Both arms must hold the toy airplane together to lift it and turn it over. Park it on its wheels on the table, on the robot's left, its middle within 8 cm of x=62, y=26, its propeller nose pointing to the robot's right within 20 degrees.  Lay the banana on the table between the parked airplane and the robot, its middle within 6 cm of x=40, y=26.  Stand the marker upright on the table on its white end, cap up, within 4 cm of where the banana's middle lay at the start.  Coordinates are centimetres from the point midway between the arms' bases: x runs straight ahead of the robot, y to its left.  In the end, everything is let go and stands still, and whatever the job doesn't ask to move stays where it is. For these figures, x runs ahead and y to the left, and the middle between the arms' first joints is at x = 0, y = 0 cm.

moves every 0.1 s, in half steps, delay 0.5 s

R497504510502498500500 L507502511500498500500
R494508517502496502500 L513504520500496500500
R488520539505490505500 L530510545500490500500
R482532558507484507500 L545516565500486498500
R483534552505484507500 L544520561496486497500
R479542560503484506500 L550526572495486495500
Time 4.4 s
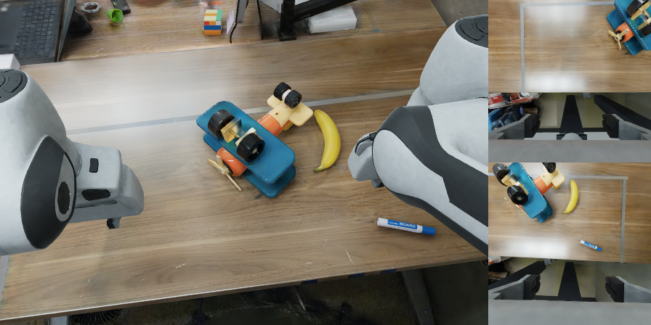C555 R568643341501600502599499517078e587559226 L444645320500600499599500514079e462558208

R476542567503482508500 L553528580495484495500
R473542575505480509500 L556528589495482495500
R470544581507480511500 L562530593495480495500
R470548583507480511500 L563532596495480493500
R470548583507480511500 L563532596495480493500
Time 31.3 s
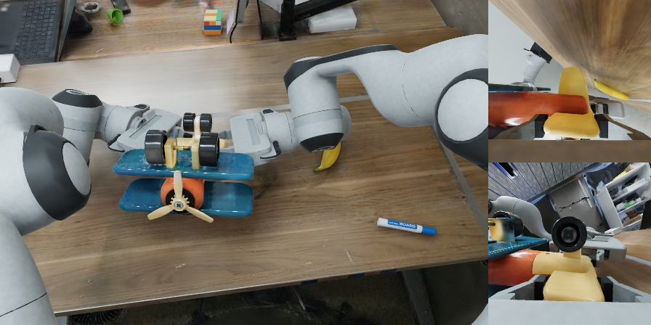C555 R486686390402508484491550586057e586596331 L472686390596504471523550583058e430610313

R467460487444524526490 L465466487442490496490
R467462491442526524490 L465468489444488496490
R468464496442526524490 L465472493444486496490
R468468498440528524490 L466476495444484496490
R469472502440530522490 L466480497444482498490
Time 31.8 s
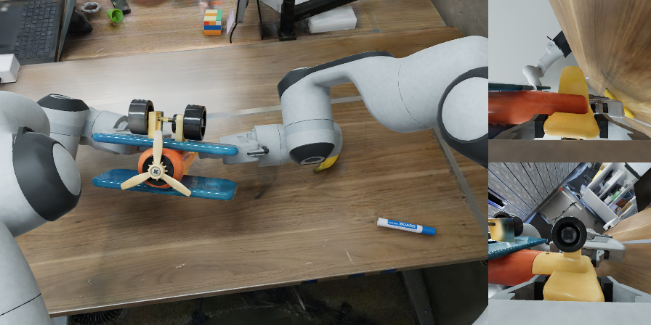C555 R480683383401499489492575566057e586595331 L466682384595496468524575561058e428609312

R469476504438530522490 L466484497443480500490
R469480506439530520490 L466488497445480500490
R469484508437530519490 L464492499447480503490
R466488509437532517490 L464496499447480505490
R468494512435532517490 L464500499449480507490
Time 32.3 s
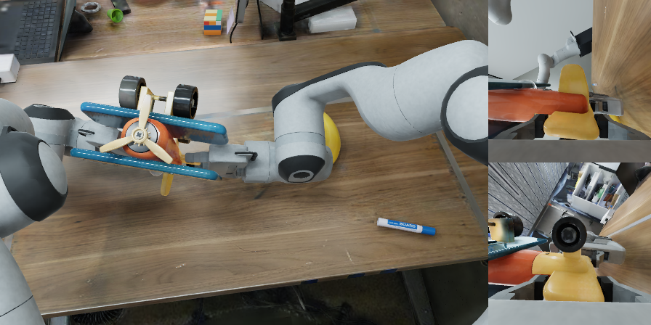C555 R474680376401490497490591540057e585595330 L460679378595489469521592532058e425606310

R468498514435532517490 L464502499449480507490
R468502514433532517490 L464506499450482509490
R469506516433532515490 L464508501450482509490
R469510516433532515490 L464512501452482511490
R469514516434532513490 L464514501452482513490
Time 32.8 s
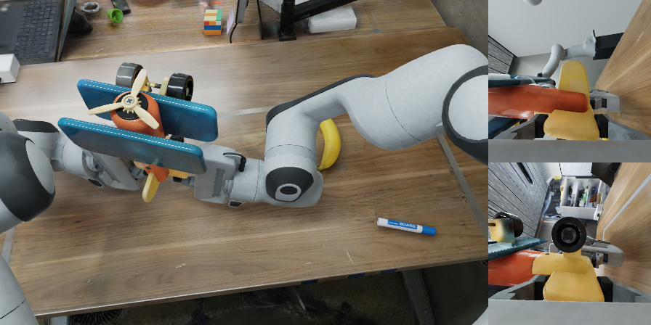C555 R468679370401486508487599511057e585594330 L455679373596484477516599499058e423603307

R469518516434530513490 L464516501451482515490
R469520516434530513490 L464518501451482515490
R468524516434528513490 L464520501453484518490
R468526514434528511490 L462522499453484518490
R466530511434526511490 L462524499453486520490
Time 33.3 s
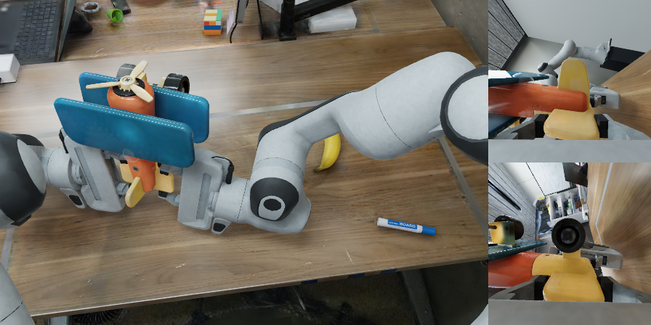C555 R462680364403486521482596479057e584597332 L449680367597485483509594467057e422600305

R466532509434526511490 L462526497453488520490
R468534510434526511490 L464526497455492520490
R470536510432526511490 L464526499455492520490
R472538512432524511490 L467528501455494522490
R473540516432522511490 L469530506455494522490
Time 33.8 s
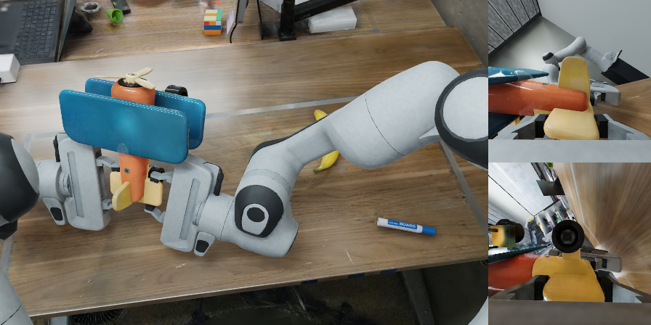C555 R456683359406491532475583450057e583601333 L443684363599490490501579438057e422597304

R477544519432522511490 L473530508456494522490
R479546519432522511490 L474530511456496522490
R483546522432522511490 L478532513456498522490
R485548522432520511490 L482532516456498522490
R488540525447518507490e522580519 L485524520469498516490
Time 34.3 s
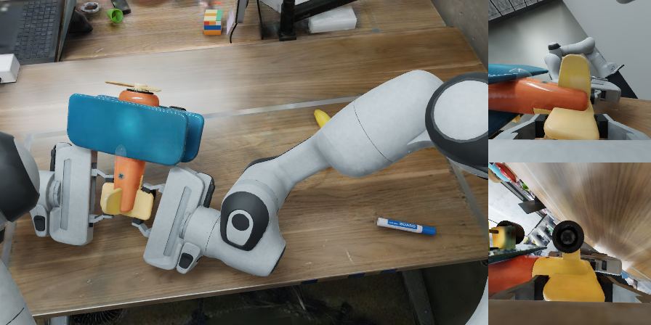C555 R452687355408498539468561428057e581605335 L439689358600498491494554416057e422596303

R492538527455516506490e524578517 L489524523478498513490
R494538527457516504490 L491522523481498509490
R496538528459516502490 L493524523483498508490
R496540528465516501490 L492526525487498504490
R496542528472516500490 L492528525494498503490
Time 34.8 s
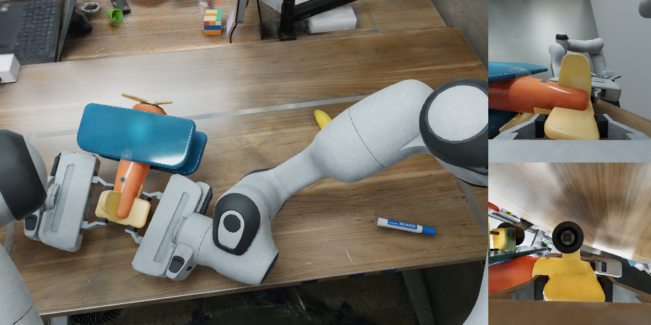C555 R449692353409505542462533414057e581611337 L436693356599507489488525404057e424596304

R496540528476516499490 L492526525
R496536530478516499490 L494522527
R496532530480514497490 L494518527e502528516
R496528532480514497490 L494514527
R496526532482514497490 L494512527
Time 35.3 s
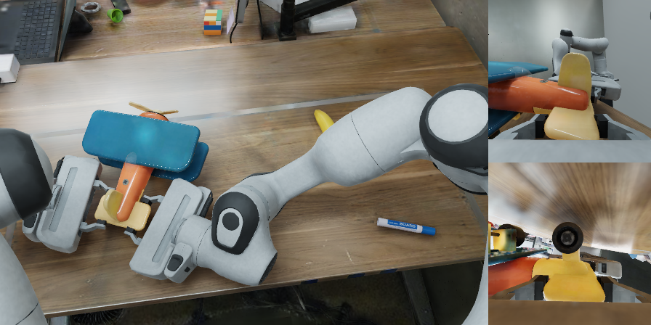C555 R449695353409507542460520410057e583616338 L436696356599512488487512402057e425596305

R498526532482514497522 L496512530502498498522
R498524530484514498522 L496510528503498496522
R499520524486512498517 L497510524501496496518
R497516504490508501500 L497512518501496496500
R495510489494504501500 L498512512
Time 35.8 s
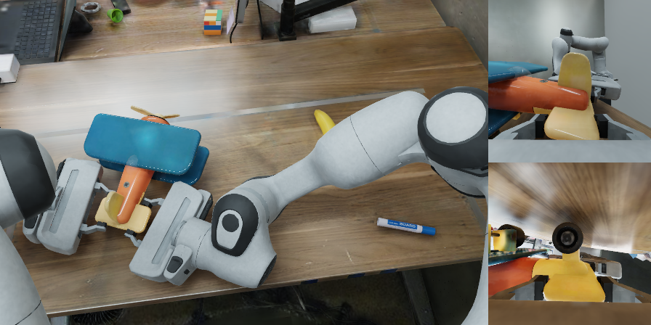C555 R449696353410508542460517410057e583618339 L435698356598513487486510401057e426597306

R496506483 L501508508
R498500486 L501504504
R501496492 L500498502
R503494496 L500494500
R504494499 L500494500
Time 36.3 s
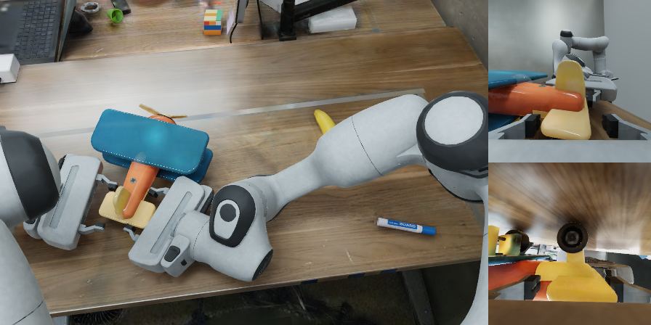C555 R449699358412512547454511412077e584622339 L435698359598513487486511402078e426599307

R504494499 L500494500
R504496499 L500494500
R505496497 L500494498
R505496497 L500494498
R505496497 L500496498
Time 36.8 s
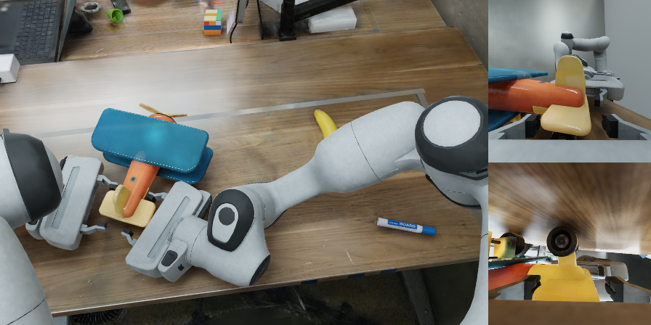C555 R448700357413512547454510412077e584625340 L435700359599512488487511402077e426601308

R504496499 L500496498
R502496500 L502496498
L502496498
L502496498
L502496498
R500504500
R500506500
R498504500 L503500496
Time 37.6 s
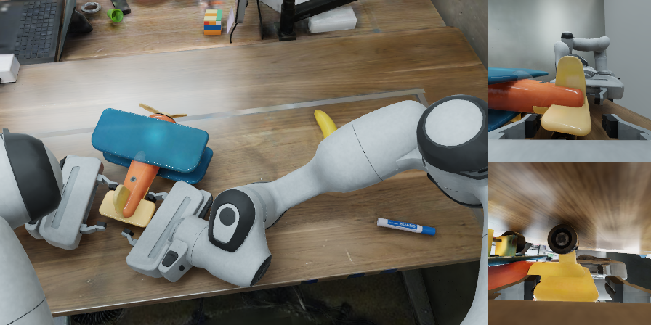C555 R448699356413512547454511412077e584624340 L435700359599512488487511401077e426601308

hold
hold
hold
hold
hold
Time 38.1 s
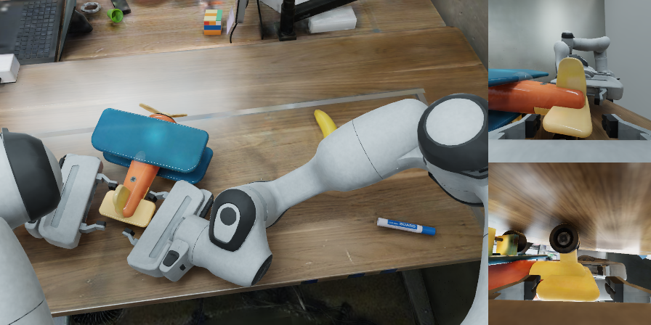C555 R449699356413512547454511412077e584623340 L435699360599512488487511401077e426600307

hold
hold
hold
R511498495 L488498502
R520494489 L475496503
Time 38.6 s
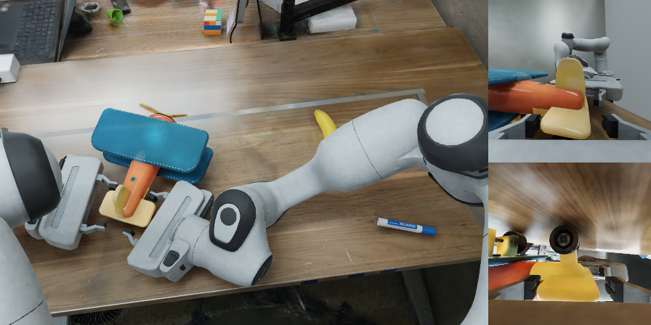C555 R449699356413512547454511412077e584623340 L435699359599512488487510401077e426600307

R542486474502496498500 L453486502504502503500
R564474461505494497500 L431478502506504503500
R583460455509488491500 L423470499511512508500
R594448453516484490500 L424464493515518510500
R578450461516484490500 L443472490513520508500
R572442462522474487500 L460470486520526513500
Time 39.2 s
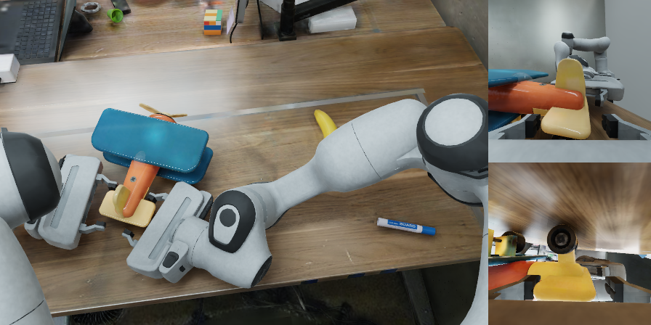C555 R449699355412512547454510412077e585623339 L434699359599512488487511401077e425600307

R568436461529464482500 L473472480526534516500
R568430461533458478500e550394448 L479468477529538520500
R572426462536456477500e547386440 L481466479533540525500
R577432468536456475500 L483464479535540527500
R581438473532456474500 L483464477535542527500
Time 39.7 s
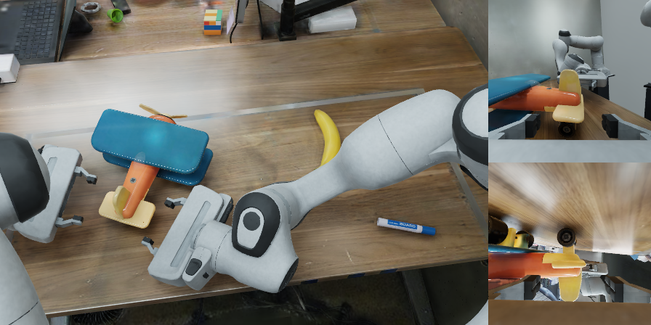C555 R461695349411515543459514410077e594613337 L424693360597518486483516403077e424598305

R586454494530456472500 L488466472535540527500
R587466512530458472500 L488468470535540527500
R588482537528460472500e570492465 L496472471533538527500
R584492552528464474500e576520476 L500476474531536525500
R564494545521474481500 L501482476524530519500
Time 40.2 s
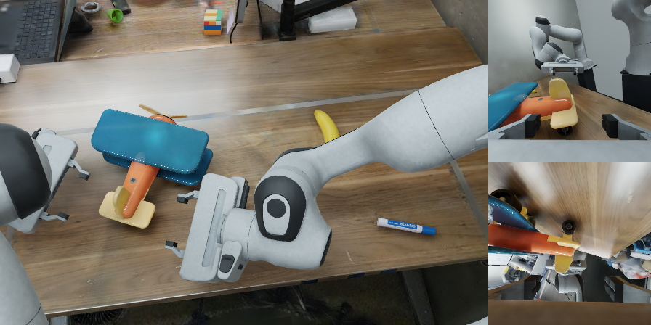C555 R471684344406521525483533407077e602598329 L421687358590534472461530413077e427591303

R558494547520476485500 L507486479524530519500
R538494530515482492500 L503496480516522512500
R547498539516478488500 L504496482518526515500
R546496535516482488500 L502498484514522514500
R560498547519478480500 L506494487520526517500
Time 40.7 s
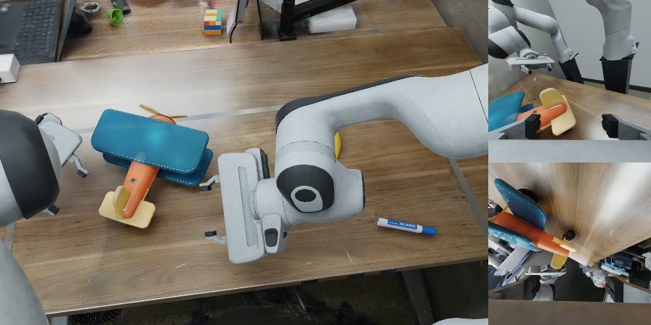C555 R486680348407537505514547413077e610590321 L421680356576554463439538430077e435581298

R571500552522472475500 L512488488524530519500
R564500547520474475500 L508488487522528517500
R569498554522474471500 L512484486524530519500
R568498562525470469500 L514484486525532522500
R551500554520474475500 L510488487520528519500
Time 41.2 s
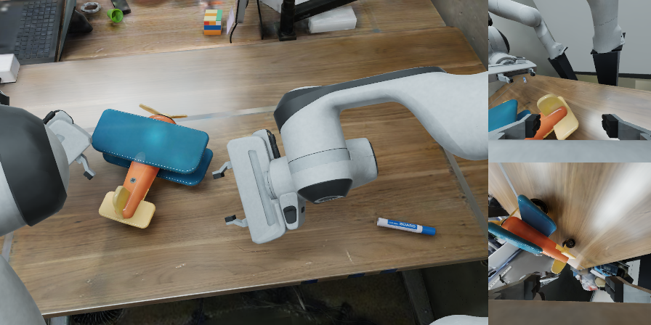C555 R493681355410543497528552419077e613587318 L424679355566565462428540443077e440574293

R554500560520474475500 L514486488522530519500
R558504563522470473500 L514486490524532519500
R549504553519474476500 L510488489522528517500
R554504560520474475500 L512486490522530519500
R560506563520472473500 L514486490523532521500
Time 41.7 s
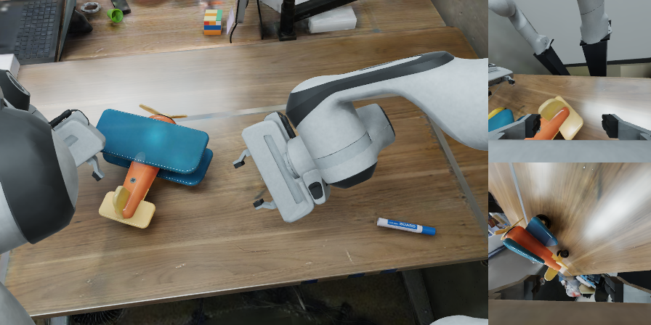C555 R506683364418556488547554430077e604574310 L427677355553577464417538460077e445568287

R551506554516476476500 L509488493522528517500
R556506558518476474500 L513488494522530519500
R562508561518474470500 L513490496524532519500
R553510554516476474500 L508492497520528519500
R556510558516474474500 L512492498522530519493
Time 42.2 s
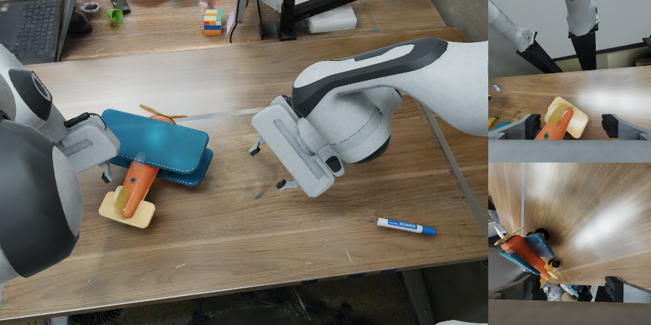C555 R516683373430569484564551443077e597570307 L431675355539586468408533477077e449562279

R560512561518472470500 L512492500525532522493
R553512554516476474500 L508494501522530519500
R557514556516476474500 L510492499522530519500
R562516561516474470500 L510492501524532519496
R555516554514478474500 L508492503520528517500
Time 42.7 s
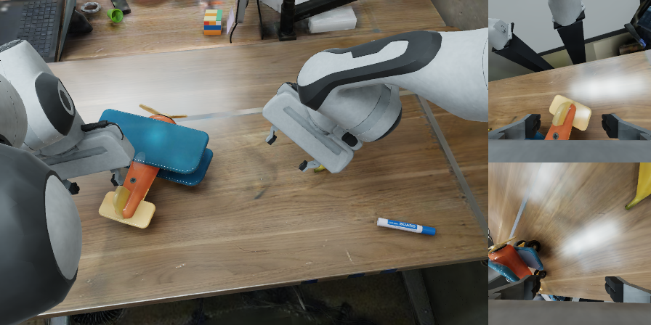C555 R527684383445581482579544457077e593569308 L435673355525594476403525495075e452558271

R558518559516478472500 L508492501520528517494
R562520563516476470500 L508492503518526519500
R555522556514478474500 L504492503516524516500
R556524560514478474500 L504492503512520512500
R554528560514478474500 L500492502509516509500
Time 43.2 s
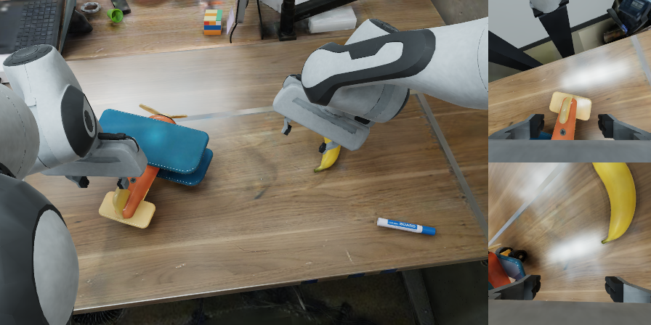C555 R537685393461591485590533471077e591570310 L439673356512599488402514513064e454556265

R552532558514480474500 L498494502507514509500
R536534545509484481500 L495494503505512509500
R529536540506486485500 L494494503503510506500
R527536540506486487500 L494494503501508506500
R527536538506486487500 L492494503501506506500
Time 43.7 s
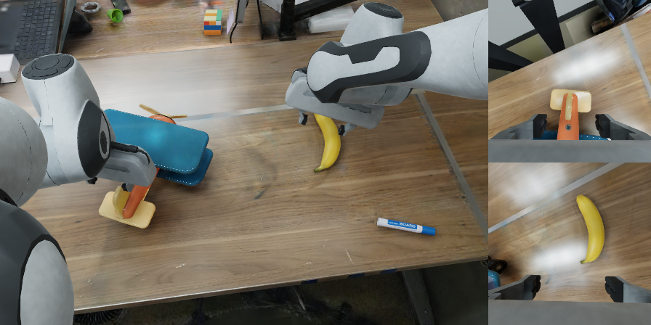C555 R548684402479597491597519484077e589571311 L441673356504600497403504525061e454555261

R525536536506488487500 L492494503501506506500
R522536533506488489500 L494494503
R516536529503490490500 L496496501
R514536528503490490500
R516536529503490490500
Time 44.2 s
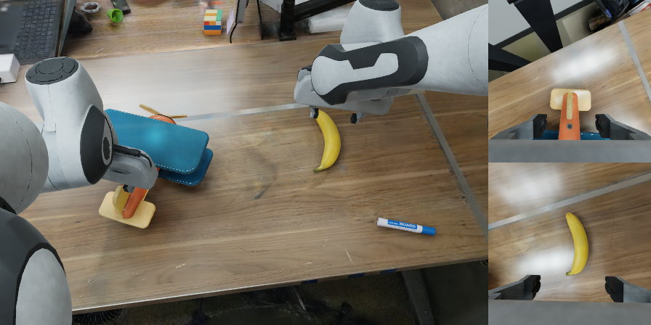C555 R555685408491599496599509491077e587572312 L442673356502600500404502527061e455554260

R516536529503488490500
R514534526503490492500
R511534522503490494500
R507534519503492496500
R506534517501492496500
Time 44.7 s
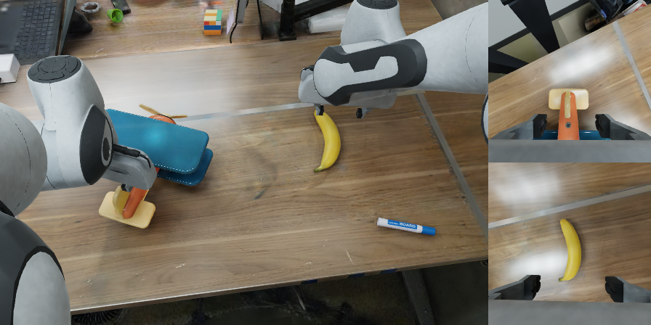C555 R558685411496600498600504494077e587573313 L441672356500600500405500530061e454554260

R504534517501492496500
R504534515501492496500
R502532514500494498500
R501526510
R501514508
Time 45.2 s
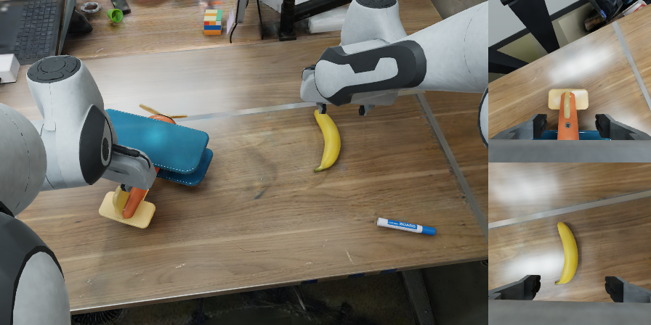C555 R560685413498600499600502496077e587574314 L441672356500600500405499530061e454554260

R499502506
R500494502
R500490498
R501492496
R501494494
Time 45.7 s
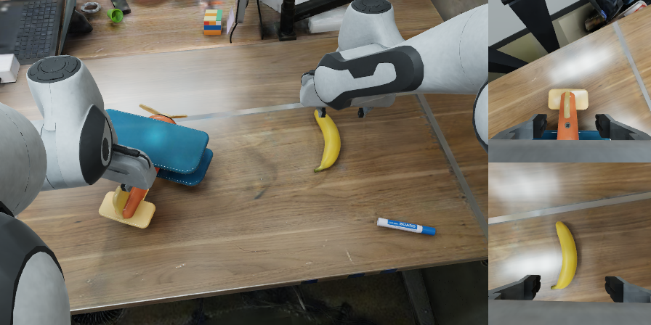C555 R560690414500600499600500499077e587576317 L441672356499600500404499530061e454554260

R501494492
R501494492
R501494492
R501494492
R501496492
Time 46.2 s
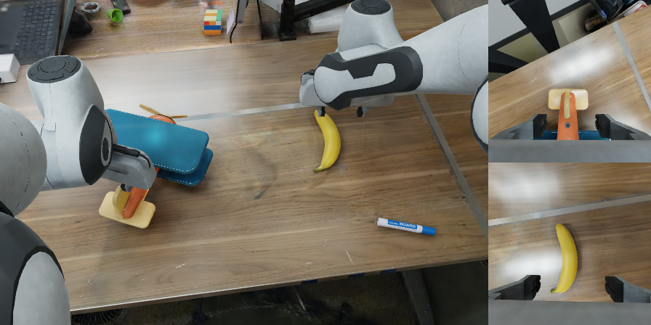C555 R560690416500600500600500499077e587577318 L441672356499600500404499530061e454554260

R501498492
R501500494
R501502496
hold
hold
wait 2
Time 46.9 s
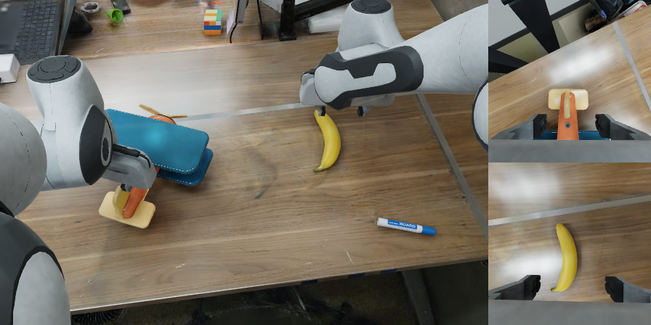C555 R560689415500600500600500499077e587577317 L441672356499600500404499530061e454554260

R499510504 L502508500498500500495
R499518506 L502514498498500500495
R497542510500498500496 L505528497498500500494
R496564516 L506542497
R497592520500498500495 L506558501500502500494
R497610524 L505570505502500500495
R497592524 L505558509
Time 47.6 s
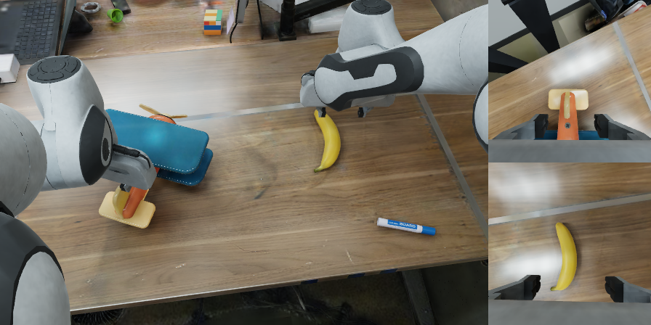C555 R560689415500600500600500499077e587577317 L441672356499600500404499530055e455554260

R494586525 L503556510
R494580527500498498500 L503550510
R496572526 L503542510
R497566524 L503536510
R499554524 L503526510
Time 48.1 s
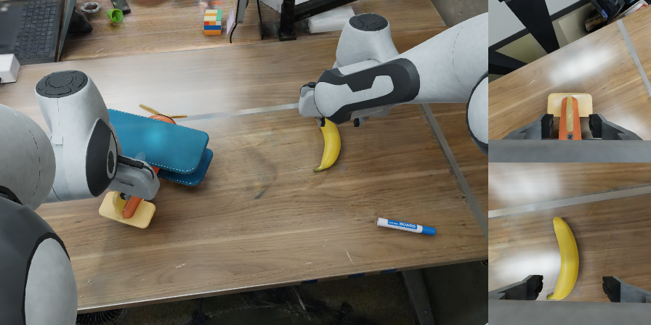C555 R560699414499600500600501500071e588581321 L442678354499600499405499530045e455555263

R499542524 L503518510
R499530522 L505512511
R499522522 L505510511503498494500
R499518520503498496495 L503510510
R499518520503498496495 L499508508
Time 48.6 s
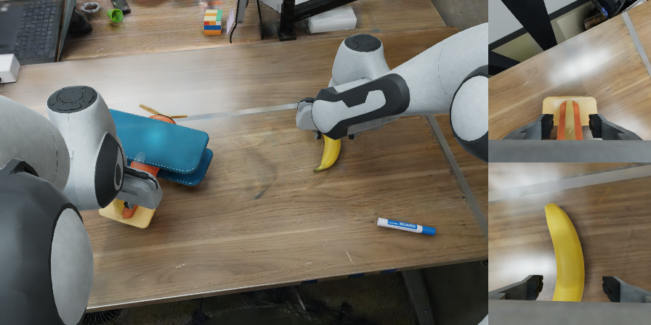C555 R560711414498600499600502500071e588588326 L441685354498600499405498531045e455557268

R499518518 L497504506
R499518518 L497502506
R498518516 L499498506
R498514512 L499498504
R499508508
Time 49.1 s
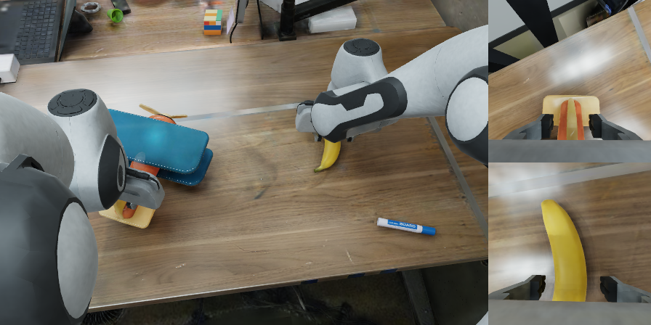C555 R560713415498600499600502501064e588590327 L442687355499600500404499529045e455557270

R501502504500500500495 L500498500498500500495
R502496500500500500495 L500500500498500500495
R502494498500500500494 L500500498498500500494
R501494496 L500500498498500500494
R501496496498500500495 L500500498498500500494
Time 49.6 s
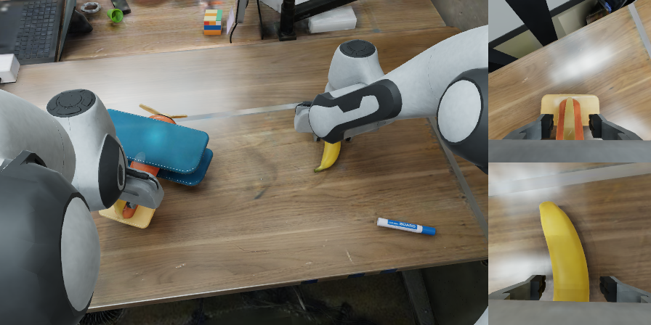C555 R560715417500600500600500501064e587592329 L442687356500600501405500530045e455558271

R501496496 L500498498498500500494
R501496496
R501496496
R501496496
R501496496
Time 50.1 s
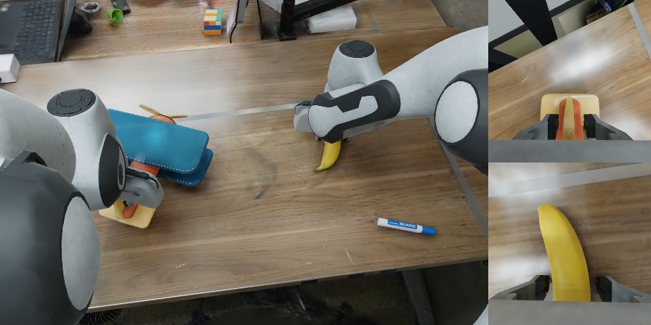C555 R560716418500600500600500501055e587592329 L442687356500600500405500530027e455558271

R501496496
R501496496
R501496496500500500495 L500500500500500500495
R500494498500500500495 L500500500500500500495
R500496498500500500494 L500500500500500500494
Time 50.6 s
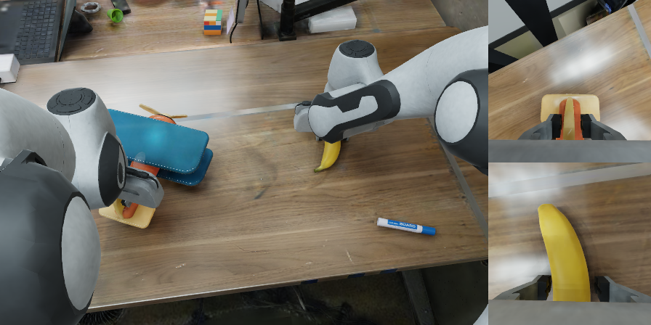C555 R560716418500600500600500501051e587592329 L442687356500600500405500530023e455558271

R501498496500500500494 L500500500500500500495
R499500496500500500494 L500500500500500500495
R499500496500500500494 L500500500500500500495
R499500496500500500495 L500500500500500500495
R499500496500500500495 L500500500500500500495
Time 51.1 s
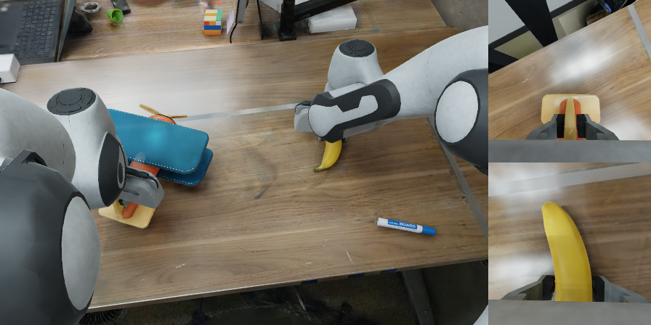C555 R560715418500600500600500501043e587592329 L442687356500600500405500530014e455558271

R499480496500500500507 L501488504494500503507
R500460498 L503478510487500504500
R500454498 L503478510487500504500
R500456498 L503484506491500505500
R501464496 L502494502497500506500
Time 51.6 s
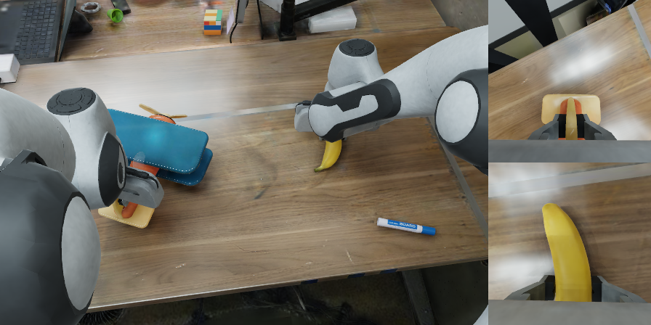C555 R560715418500600500600500501036e587592329 L442687356500600500405500530010e455558271

R501474494 L502498502499500508500
R503480494 L502498500499500508500
R503482496497502506500 L502498500499500508500
R501486496497502506500
R500490498499502506500
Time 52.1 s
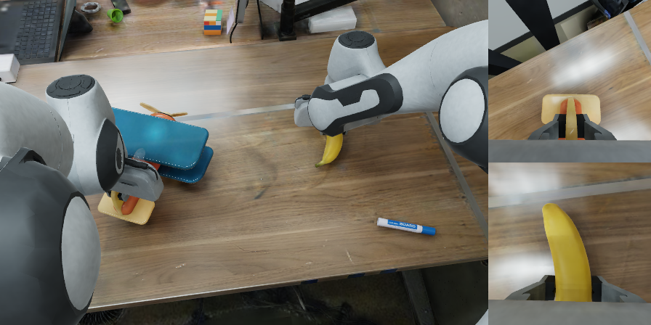C555 R560709418502600500600498502036e586589327 L442685357501600494405503530010e455558271

R498494498499502506500
R498496498499502506500
R498498498499502506500 L496500499
R498498498499502506500 L496500499
L496500499
